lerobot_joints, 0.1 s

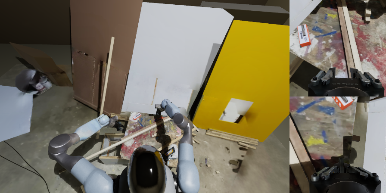R joints 30 76 -109 35 61 -2 -49, 710 -164 56, 20 24 -95, 98 -5 19, 10. L joints -44 -34 98 -91 -58 19 40, 505 197 132, 13 -48 -87, -96 -26 0, 36. Camera -49 10 1250, 66 -3 -75, -5 -100 0
{"right_j1.pos": 29.8, "right_j2.pos": 75.7, "right_j3.pos": -108.5, "right_j4.pos": 35.0, "right_j5.pos": 60.6, "right_j6.pos": -2.4, "right_j7.pos": -48.8, "right_grip.pos": 10, "left_j1.pos": -44.2, "left_j2.pos": -34.0, "left_j3.pos": 97.8, "left_j4.pos": -91.0, "left_j5.pos": -58.1, "left_j6.pos": 19.2, "left_j7.pos": 40.2, "left_grip.pos": 35}

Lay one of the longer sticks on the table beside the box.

{"right_j1.pos": 27.9, "right_j2.pos": 79.9, "right_j3.pos": -100.4, "right_j4.pos": 34.4, "right_j5.pos": 55.6, "right_j6.pos": -10.0, "right_j7.pos": -47.9, "right_grip.pos": 0, "left_j1.pos": -44.2, "left_j2.pos": -34.0, "left_j3.pos": 97.8, "left_j4.pos": -91.0, "left_j5.pos": -58.1, "left_j6.pos": 19.2, "left_j7.pos": 40.2, "left_grip.pos": 36}
